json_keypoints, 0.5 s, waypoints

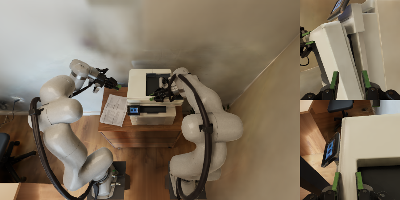R 475 -52 352, -9 86 -50, 99 1 -17, 28. L 559 191 352, -22 -82 -52, 13 51 -85, 41. Camera -85 -31 1348, 48 -1 -88, 0 -100 1
{"right": {"points": [486.0, -155.8, 412.2, 451.0, -52.7, 356.3, 498.6, -52.2, 348.2]}, "left": {"points": [584.9, 289.9, 414.4, 562.7, 206.5, 325.7, 554.6, 175.7, 377.4]}}

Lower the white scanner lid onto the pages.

{"right": {"points": [483.5, -155.7, 409.7, 437.5, -51.6, 356.1, 512.2, -51.5, 345.3]}, "left": {"points": [584.8, 289.8, 414.5, 562.6, 206.4, 326.0, 554.7, 175.8, 377.1]}}
